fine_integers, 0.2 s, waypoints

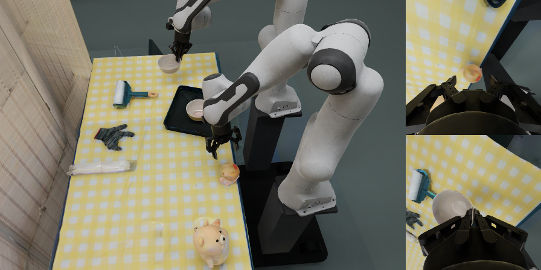R 433 -475 144, 19 12 -97, -83 -51 -22, 5. L 267 94 107, -15 37 -92, -93 -36 1, 85. Camera 417 801 1142, -5 -61 -79, -100 8 0
43265,-47461,14418,-25645,14380,-1653,521,26656,9428,10737,-23679,16380,4982,8483

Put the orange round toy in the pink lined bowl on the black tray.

43275,-47445,14418,-25646,14361,-1657,9,26276,10555,11196,-23616,16144,5064,8498
